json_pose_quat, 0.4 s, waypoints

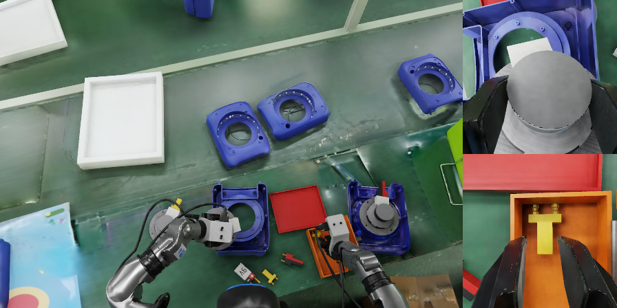R 261 -249 60, 48 21 -85, 17 -97 -15, 22. L 284 44 152, 14 -60 -79, -95 15 -28, 52. Camera 47 34 1167, 42 -2 -91, -6 -100 0
{"right": {"position": [0.261, -0.249, 0.060], "rotation": [0.094, -0.960, -0.062, -0.256], "gripper": 0.022}, "left": {"position": [0.284, 0.044, 0.152], "rotation": [0.137, 0.584, -0.745, 0.292], "gripper": 0.052}}

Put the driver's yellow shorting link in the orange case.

{"right": {"position": [0.290, -0.215, 0.100], "rotation": [0.109, -0.884, -0.235, -0.389], "gripper": 0.021}, "left": {"gripper": 0.011}}
